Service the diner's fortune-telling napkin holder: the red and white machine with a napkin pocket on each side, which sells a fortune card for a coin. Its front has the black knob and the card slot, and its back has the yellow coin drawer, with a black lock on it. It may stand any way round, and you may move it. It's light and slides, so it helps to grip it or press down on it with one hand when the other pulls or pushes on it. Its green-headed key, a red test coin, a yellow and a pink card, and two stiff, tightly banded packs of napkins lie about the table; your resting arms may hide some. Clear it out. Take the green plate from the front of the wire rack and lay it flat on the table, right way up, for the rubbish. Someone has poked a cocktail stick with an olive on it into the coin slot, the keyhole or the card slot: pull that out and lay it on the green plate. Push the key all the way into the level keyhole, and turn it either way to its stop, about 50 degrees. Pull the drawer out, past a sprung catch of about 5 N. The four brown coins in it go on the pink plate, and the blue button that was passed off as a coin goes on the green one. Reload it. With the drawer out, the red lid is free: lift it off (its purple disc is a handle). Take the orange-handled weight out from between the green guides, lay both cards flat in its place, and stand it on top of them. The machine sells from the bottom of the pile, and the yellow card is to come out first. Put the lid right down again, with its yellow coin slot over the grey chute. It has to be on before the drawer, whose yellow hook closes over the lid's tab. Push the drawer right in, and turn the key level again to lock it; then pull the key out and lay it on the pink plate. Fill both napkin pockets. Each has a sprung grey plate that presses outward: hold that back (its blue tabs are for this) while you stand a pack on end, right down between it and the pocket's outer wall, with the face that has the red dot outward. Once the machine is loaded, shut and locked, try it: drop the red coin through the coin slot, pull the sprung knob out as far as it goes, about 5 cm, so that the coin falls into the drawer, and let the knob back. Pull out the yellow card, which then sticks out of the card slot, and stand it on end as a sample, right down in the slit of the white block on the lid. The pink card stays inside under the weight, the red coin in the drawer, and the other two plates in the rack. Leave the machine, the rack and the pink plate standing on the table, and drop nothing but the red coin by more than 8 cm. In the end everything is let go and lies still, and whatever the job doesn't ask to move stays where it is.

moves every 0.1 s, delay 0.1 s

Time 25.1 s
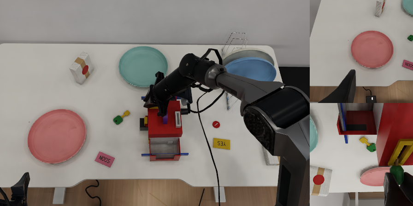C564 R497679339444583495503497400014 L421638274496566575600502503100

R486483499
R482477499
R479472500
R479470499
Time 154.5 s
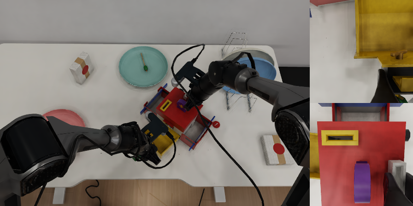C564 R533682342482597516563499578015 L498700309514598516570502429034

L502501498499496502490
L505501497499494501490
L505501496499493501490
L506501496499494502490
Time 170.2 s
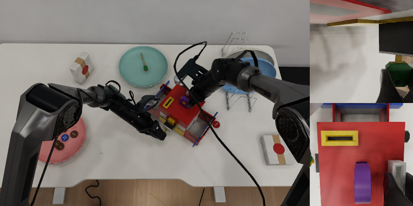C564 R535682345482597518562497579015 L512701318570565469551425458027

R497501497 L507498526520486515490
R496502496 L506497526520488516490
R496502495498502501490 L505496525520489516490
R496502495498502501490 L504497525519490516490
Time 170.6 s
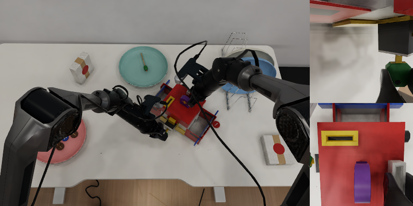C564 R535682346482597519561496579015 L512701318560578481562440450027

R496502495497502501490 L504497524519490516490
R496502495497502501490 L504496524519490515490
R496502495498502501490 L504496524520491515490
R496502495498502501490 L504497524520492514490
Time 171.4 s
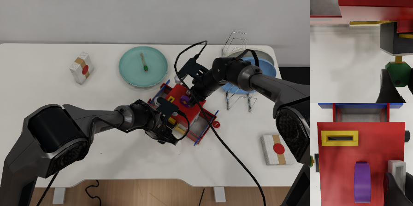C564 R536682346482597519561496579015 L512701319523597509580487441027

R496502495497502501490 L504496521517495511490
R496502495497502501490 L504496521513495505490
R496502495498502501490 L504496521509496500490
R496502495498502501490 L500497515505496495490
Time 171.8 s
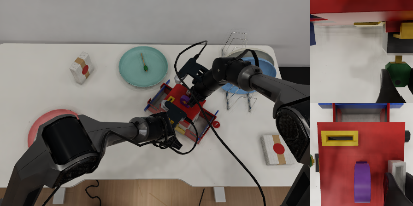C564 R535682346482597519561496579015 L511701319506597523580509441027

R496502495497502501490 L497497510503496494490
R496502495498502501490 L493498504503497493490
R496502495498502501490 L490499499502497494490
R496502495497502501490 L486500493501497495490
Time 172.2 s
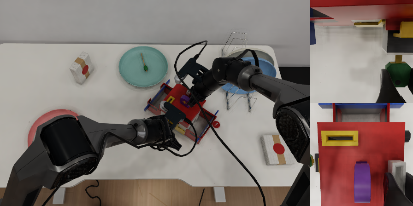C564 R535682346482597519561496579015 L511701319510596525581507441027

R496502495498502501490 L482501488500496498490
R497502495498502501490 L480501486499496499490
R499502497 L483501489499496500490
R502501499 L485502488498497501490
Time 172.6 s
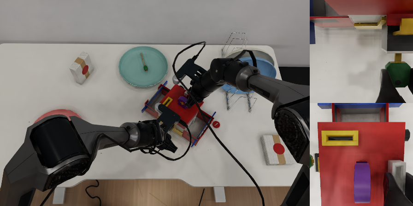C564 R533682344481597517562499578015 L508701317515595527581504442028

R504501500 L485503487498497501490
R504501501 L484504486498498501490
R503500501 L484504485498498502490
R504500501 L483505484498498503490
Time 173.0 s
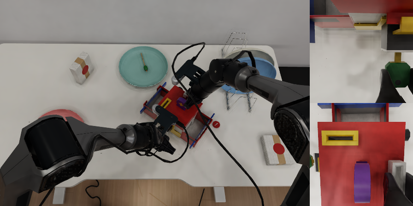C564 R533682344480597516563500578015 L508701316516595527582502442028

R504500501 L483505482497498503490
R504500502 L484505483497498503490
R505500502 L485505484497499503490
R505500503 L486505485498499504490
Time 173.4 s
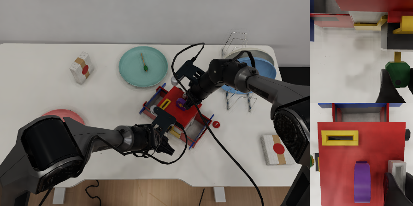C564 R532682343480597515563501578015 L507701315518595527583500444028

R506500504 L486505486498500504490
R506500504 L486505487498500504490
R506500504 L486505487498500504490
R506500504 L486505487498500504490
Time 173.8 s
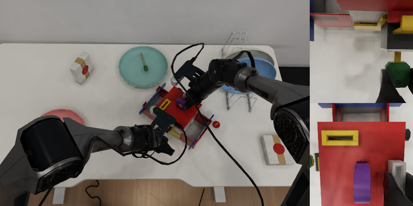C564 R532682343480597515563501578015 L507701315518594527583500444028

R506500504 L486505487497500504490
R506500504 L486505487497500505490
R506500504 L489505490496501506490
R506500504 L490505493495502506490
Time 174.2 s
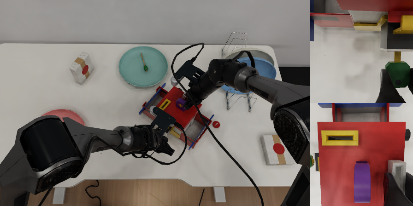C564 R532682343480597515563501578015 L507700315518595527583500444028

R506500504 L490506495494503507490
R506500504 L491507496495502506490
R506500504 L493507498496503506490
R505500504 L494508501496503506490
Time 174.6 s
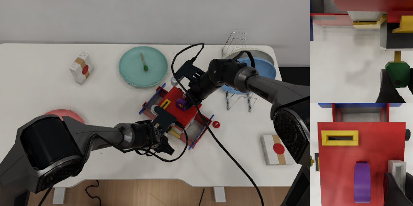C564 R532682343480597515563501578015 L507700315515596523581501442028

R505500504 L495508502495503506490
R505500503 L495509502495503505490
R505500503 L495509501497502504490
R505500503 L495510501498502503490
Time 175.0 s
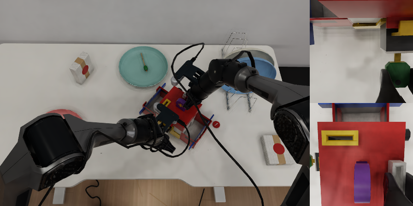C564 R532682343480597515563501578015 L507700316512597519580502440028

R505500503 L495511500
R504500503 L495510500
R504500503 L495510500
R504500503 L495510500
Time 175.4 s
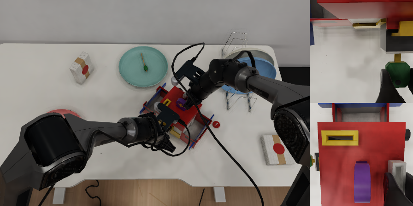C564 R532682343480597515563501578015 L507700316512598519580502440028

R504500503 L495510500
R504500503 L495510500
R504500503 L493510497501501504490
R504500503 L492510494503502507490
R504500503 L490510491505501510490
R504500503 L488510489506501511490
R503500503 L489510490503501509490
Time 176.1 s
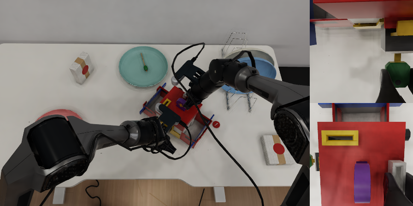C564 R532682343480597515563501578015 L507700316508597523580508440028

R503500502 L490509491501502507490
R503500502 L486509488498502504490
R503500502 L482509483496501502490
R503500503 L478510479495501501490
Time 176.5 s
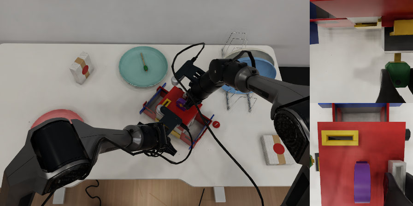C564 R532682343480597515563501578015 L507700315506596526579511440028

R503500503 L476510477495501501490
R503500502 L475510476494500501490
R503500502 L474510476494500501490
R503500502 L475510478495499502490
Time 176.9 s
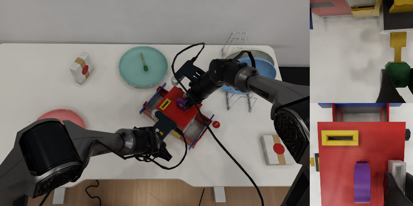C564 R532682343480597515563501578015 L502702309509597522579506438028

R503500503 L483505486497499501490
R503500503 L491498492
R503500502 L494496493499500497490
R503500502 L492498492
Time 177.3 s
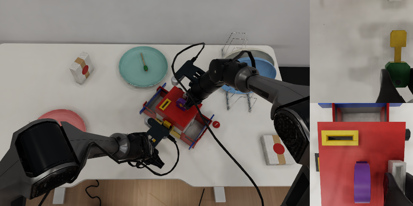C564 R532682343480597515563501578015 L498704305507598519579506438028

R503500502 L492498491
R503500503 L491498492499500498490
R503500503 L492498492
R503500502 L494498494
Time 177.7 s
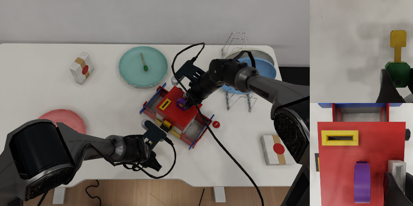C564 R532682343480597515563501578015 L496704303509598518578504438028

R503500502 L496498496
R503500503 L497497498
R503500503 L497497498
R503500502 L497497498
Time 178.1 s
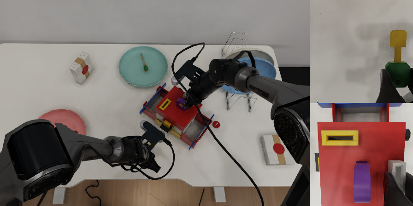C564 R532682343480597515563501578015 L495704302509598518579503438028

R503500502 L497497498
R503500502 L497498498
R503500502 L498499499
R503500503
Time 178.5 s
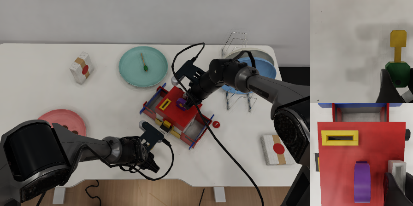C564 R532682343480597515563501578015 L495703302510598518579503439028

R503500502
R503500502
R503500502 L486499504499498500490
R503500503 L471498507498496500490
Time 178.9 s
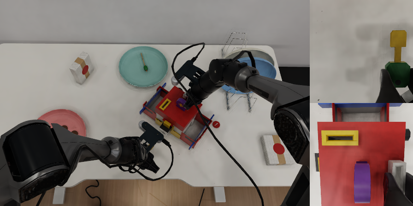C564 R532682343480597515563501578015 L494703302510598518579503438028

R503500502 L460498510497494501490
R503500502 L456498511496494502490
R503500503 L457498510496494501490
R503500503 L457498510496494501490
